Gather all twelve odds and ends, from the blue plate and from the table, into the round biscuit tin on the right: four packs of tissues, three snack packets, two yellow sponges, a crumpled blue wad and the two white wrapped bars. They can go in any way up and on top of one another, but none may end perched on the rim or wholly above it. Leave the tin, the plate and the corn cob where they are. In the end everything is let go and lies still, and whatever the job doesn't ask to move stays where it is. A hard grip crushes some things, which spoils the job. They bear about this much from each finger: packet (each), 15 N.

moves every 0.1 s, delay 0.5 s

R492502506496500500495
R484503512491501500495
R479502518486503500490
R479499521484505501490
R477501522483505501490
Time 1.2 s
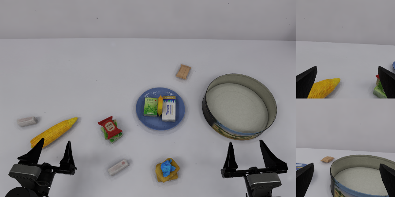C559 R571659309492489599600498508088 L429665311513499599599491487089

R476502522482505502490
R475504521481505502490
R474506521480505502490
R474508521480504501490
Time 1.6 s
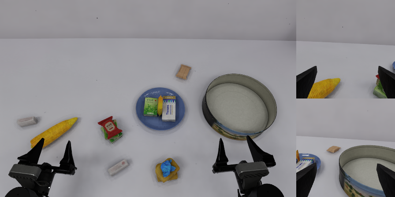C559 R561662315490509599599499510076 L429665311513499599599491487089

R474508521479504501490
R473508520479504501490
R473509519479504501490
R473510518479503501492
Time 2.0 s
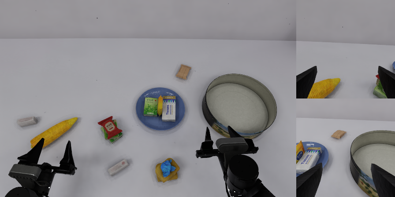C559 R550663323494533594600501506062 L429665311513499599599491487089

R472509518479503502495
R472509518478503501500
R472510518478503501500
R472511517478503500500
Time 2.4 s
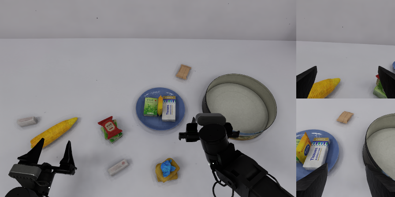C559 R539665332498557582600501502047 L429665311513499599599491487089

R474511516478503500500
R486509508485502499500
R489509506487502499500
R487507510487502499500
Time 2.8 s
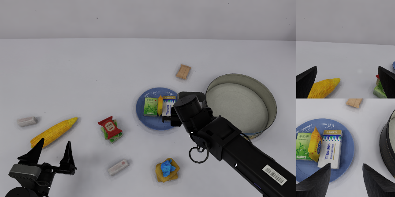C559 R527667340498577564600503499043 L429665311513499599599491487089

R485509511487502500500
R492509504489502499500
R494507503491502499500
R494506504493502499500
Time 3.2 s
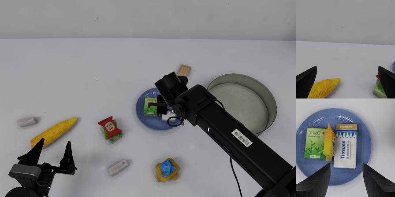C559 R519669345499588547600502497043 L429665311513499599599491487089

R495507504493502499500
R496507503494502498500
R497507503494501498500
R497508502495501498500
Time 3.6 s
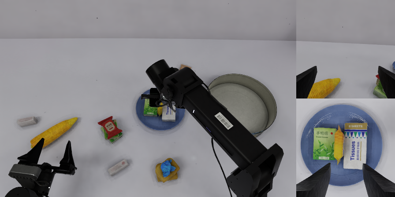C559 R513670349499593536600503496043 L429665311513499599599491487089

R498508501495501498500
R498507502496501499500
R499507501496501499500
R501507500497501498500
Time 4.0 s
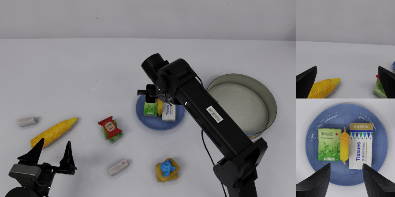C559 R511670351499595531600502495043 L429665311513499599599491487089

R503507499498501498500
R502506499
R501504501
R501503501
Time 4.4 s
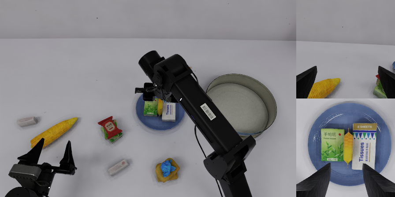C559 R509670352499596528600503495043 L429665311513499599599491487089

R501504500
R501504500
R501502501
hold
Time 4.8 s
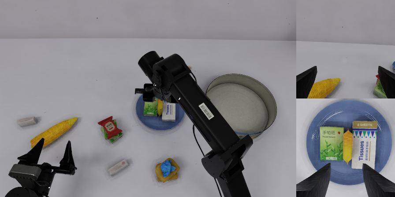C559 R509671351500596527600502495043 L429665311513499599599491487089

hold
hold
hold
R500510503
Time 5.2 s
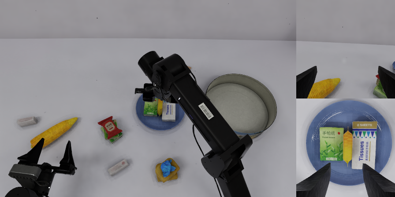C559 R510672351501597526600501494043 L429665311513499599599491487089

R500519505
R500525508499500500500
R499525511
R499525510
R499524508
R498516506
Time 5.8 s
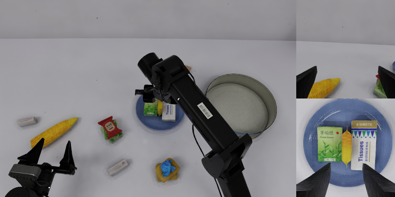C559 R510677352502597524600499494043 L429665311513499599599491487089

R498511505
R498504503500499501495
R498501501500499501495
R498500500500499501493
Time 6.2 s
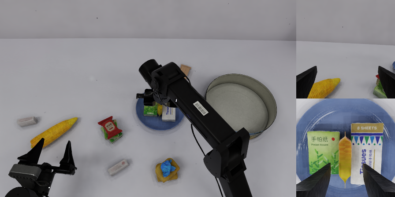C559 R510687355503597524600499493043 L429665311513499599599491487089

R498499500500499501493
R498498500500499501493
R499498499500499500493
R499498499500500500493
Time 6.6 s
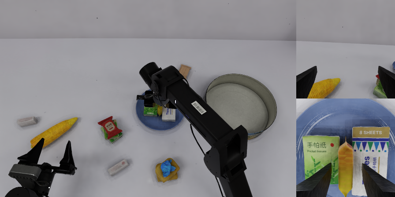C559 R510690356503597525600499493039 L429665311513499599599491487089

R499499499500500500493
R499499500500500500493
R500500500500500500493
R500500500499500500493
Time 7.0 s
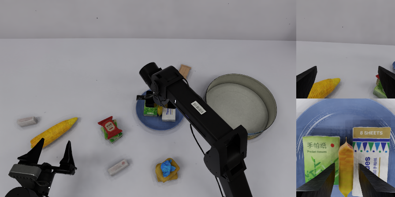C559 R510690356502597525600499493029 L429665311513499599599491487089

R500501500499500500493
R500501500500500500493
R501501500500500500495
hold
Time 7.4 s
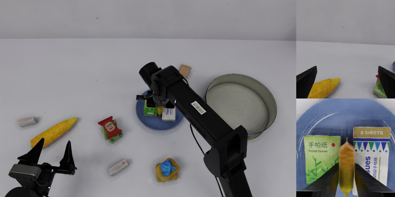C559 R510689356502597525600499494019 L429665311513499599599491487089

hold
hold
R500492498500500500506
R500485496
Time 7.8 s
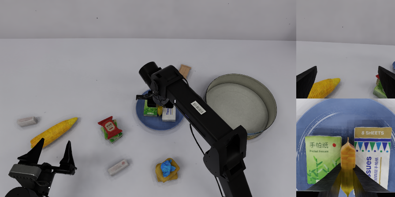C559 R510690356502597524600500494015 L429665311513499599599491487089

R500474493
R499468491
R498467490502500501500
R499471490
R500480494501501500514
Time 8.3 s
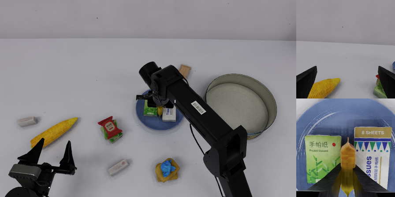C559 R510688355502597524600499494014 L429665311513499599599491487089

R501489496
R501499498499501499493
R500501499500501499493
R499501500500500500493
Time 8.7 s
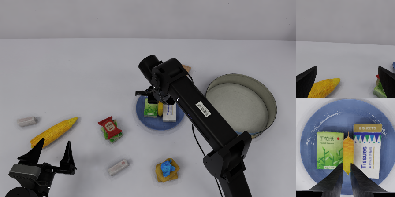C559 R509675353501597526600501494011 L429665311513499599599491487089

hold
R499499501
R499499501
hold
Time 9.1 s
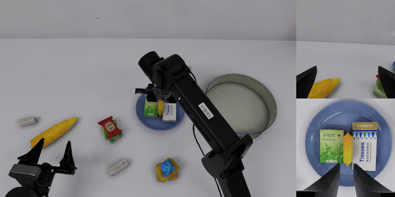C559 R510673351501597526600501494014 L429665311513499599599491487089

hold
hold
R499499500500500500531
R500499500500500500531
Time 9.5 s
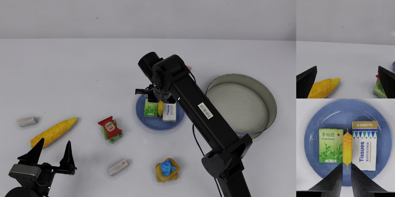C559 R510673352501597526600501494012 L429665311513499599599491487089

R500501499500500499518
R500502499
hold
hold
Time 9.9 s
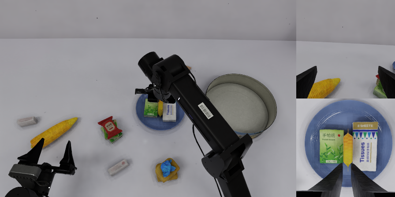C559 R510672352501596526600501494024 L429665311513499599599491487089

hold
R502511501
R502521502499500500500
R501524506499499500500
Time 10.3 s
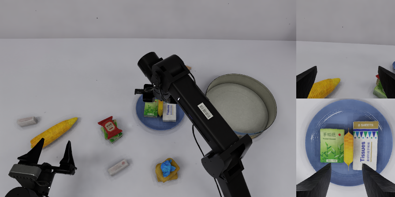C559 R509672351501596526600501494042 L429665311513499599599491487089

R499520509
R499518507
R498512504
R498508504
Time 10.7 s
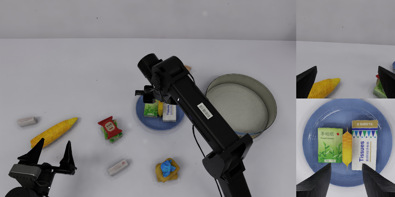C559 R510677351503597524600499494042 L429665311513499599599491487089

R498507504
R499509503
R499507503
R499505503
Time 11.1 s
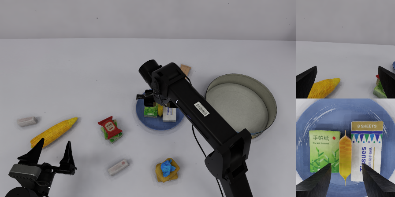C559 R511685353503597524600498494042 L429665311513499599599491487089

R499506503
R499507502
R499508502
R498505501500499501495
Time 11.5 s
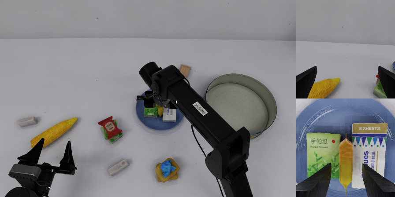C559 R511688354503597524600498494042 L429665311513499599599491487089

R499503501499499501495
R499501500499500501492
R499500500499500501492
R499500500500500501492
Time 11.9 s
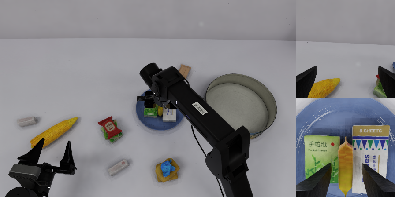C559 R511690355503597525600499494042 L429665311513499599599491487089

R499500500500500501492
R499500500500500501492
R499499500500500500492
R500499500500500500492
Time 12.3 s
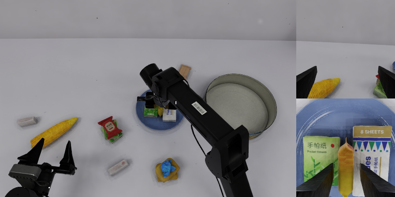C559 R511691355503597525600499495032 L429665311513499599599491487089

R500500500500500500492
R500500500500500500493
R500500500500500500494
hold
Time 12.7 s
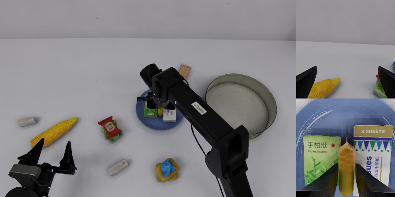C559 R510691355502597524600499495021 L429665311513499599599491487089

hold
hold
R501500500500500500506
hold
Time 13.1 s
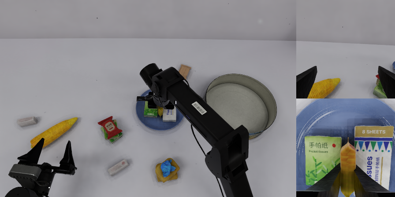C559 R510691355501597524600500495015 L429665311513499599599491487089

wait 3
R500492498
R500485496
R500474493
R499467491
R498466490
R499468490
R500481492
R500493494
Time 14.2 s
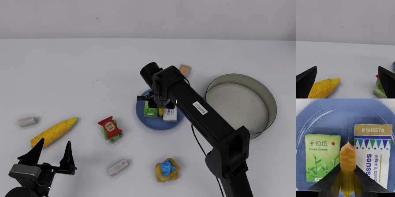C559 R511687354502597524600499495015 L429665311513499599599491487089

R499500497
R499501499
hold
hold
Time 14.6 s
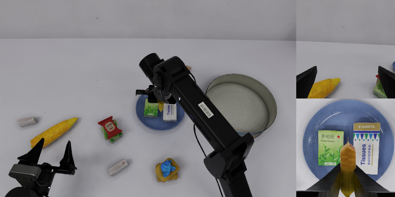C559 R510673352500597525600501495015 L429665311513499599599491487089

hold
hold
hold
hold
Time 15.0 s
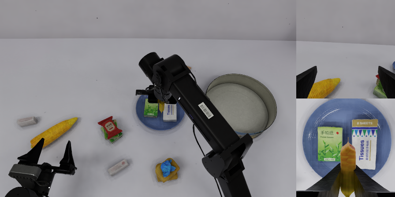C559 R510673351501597524600500495015 L429665311513499599599491487089

hold
hold
R508496502500502500500
R516491504501504500500
R527492509501507500500
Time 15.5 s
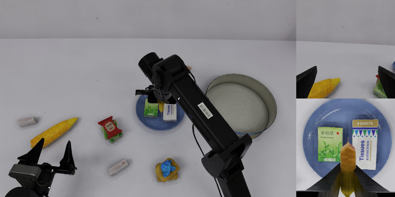C559 R510674351501597524600500495015 L429665311513499599599491487089

R535493511502508501500
R537496512501509500500
R535496513500509500500
R535498511500509500500
R536499510499509500500
R536499511500509500500
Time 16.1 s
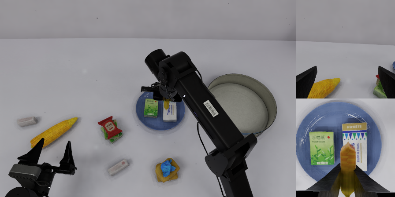C559 R519672353504597524599499487015 L429665311513499599599491487089

R535498511500509501500
R535499510500508501500
R535498510501508501500
R534499511501508501500
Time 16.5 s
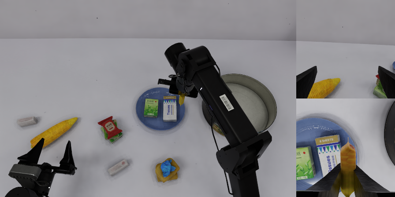C559 R532672358507597523597499475015 L429665311513499599599491487089

R534499511502508501500
R534500511502508501500
R534502511501508501500
R531509511501508500500
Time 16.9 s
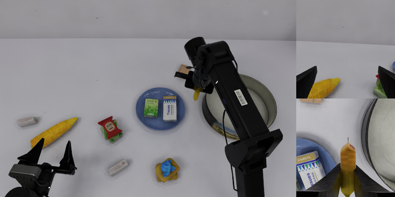C559 R547671363510597522593499464015 L429665311513499599599491487089

R529516509500508500500
R519524507499508500500
R510525505499507500500
R504522503499505501500
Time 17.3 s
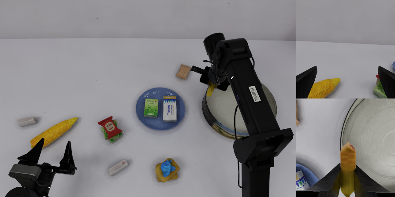C559 R560671367512596523588501453015 L429665311513499599599491487089

R501518502500503501500
R501515502
R500511502
R500506502
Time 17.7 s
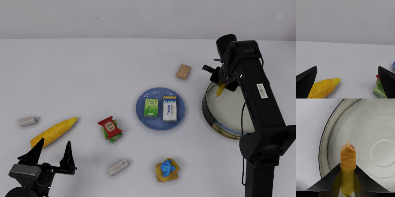C559 R568679369515597520583499444015 L429665311513499599599491487089

R500504502502501500500
R500504501
R501504501
R500504501
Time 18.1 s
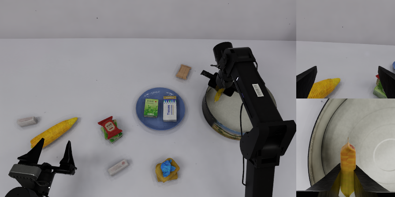C559 R568687369515597518582498442015 L429665311513499599599491487089

R500503501
R501499501501500500517
R500496501501500500517
R500496501501500500510
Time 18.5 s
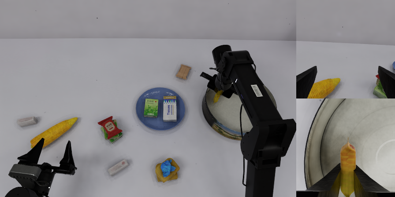C559 R569690369515597518581498442015 L429665311513499599599491487089

R500497500
hold
hold
R501498500
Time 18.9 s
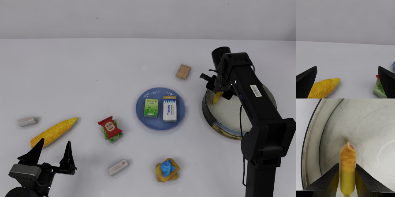C559 R569691370515597519581499441030 L429665311513499599599491487089

hold
hold
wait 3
R500491500
R500482500
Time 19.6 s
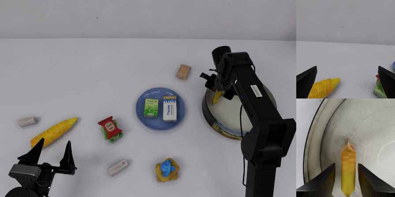C559 R569690370515597519581499441030 L429665311513499599599491487089

R495474498500498501500
R489474495498496502500
R477481491496492504500
R467489487495488505500
R463497486494486506537
R462499488495486506537
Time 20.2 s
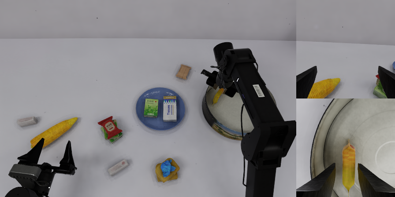C559 R568683370515597521581500442030 L429665311513499599599491487089

R462500489496487506523
R462501489496487506505
R461502489496486506500
R462503488496486506500
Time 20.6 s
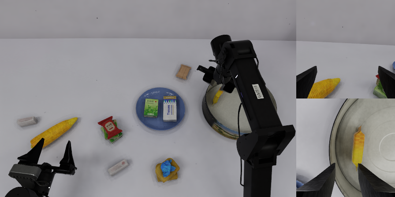C559 R559676367508598520588502452044 L429665311513499599599491487089

R462504488497486506500
R463504489497487506500
R475503493498491505500
R479503494498492504500
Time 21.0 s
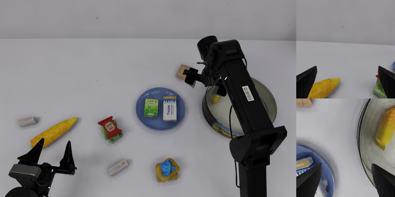C559 R545675363499599516594507466067 L429665311513499599599491487089

R480504494498493504500
R477504493498492504500
R481504495498494504500
R485505496498495503500
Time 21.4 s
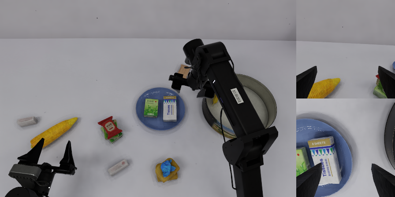C559 R533675359490599513597512481067 L429665311513499599599491487089

R489506497498496502500
R488505496498496502500
R488505496498496502500
R489504497498496502500
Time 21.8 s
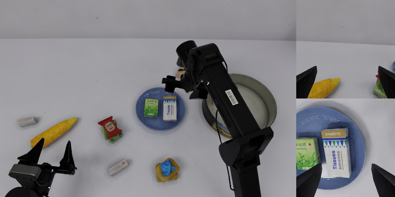C559 R526676357486598511598515488067 L429665311513499599599491487089

R491504497498497502500
R493505497498497501500
R494506497498498501500
R495505498
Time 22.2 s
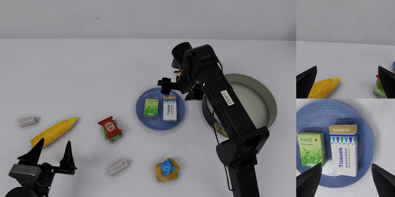C559 R523677356485598509598516491067 L429665311513499599599491487089

R496504499
R496503499
R496503499
R496503499
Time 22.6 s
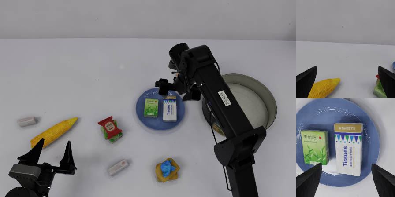C559 R522678355484598508598517494067 L429665311513499599599491487089

R496502499
R497501499
hold
hold
hold
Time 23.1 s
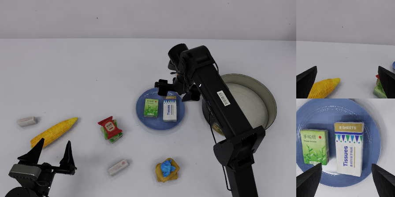C559 R521678355484598507598516494067 L429665311513499599599491487089

hold
R501510498500499499500
R503519497501499498500
R500525501503500498500
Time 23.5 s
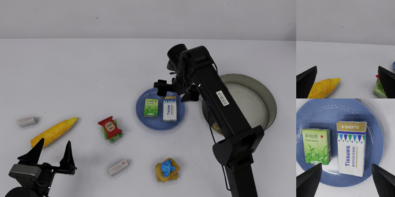C559 R520679355483598507598517494067 L429665311513499599599491487089

R498525506505500497500
R497523507504500498500
R497521506
R498514506
R499511505
R500506503501501500495
